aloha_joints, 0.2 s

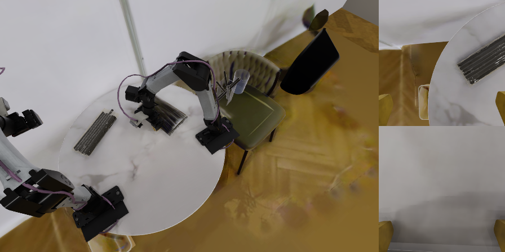R joints 41 106 63 -41 -13 -64, 228 -56 13, -8 25 -97, 96 28 -1, 92. L joints 13 78 98 -84 5 11, 274 355 300, 45 1 -89, 1 -100 -1, 94. Camera -321 77 877, 41 -30 -86, -58 -81 0
[0.224, 1.353, 1.702, -1.460, 0.088, 0.187, 1.00, 0.723, 1.852, 1.101, -0.712, -0.235, -1.115, 0.98]

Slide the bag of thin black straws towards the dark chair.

[0.224, 1.353, 1.702, -1.460, 0.088, 0.187, 1.00, 0.607, 1.787, 1.032, -0.735, -0.239, -1.207, 0.98]
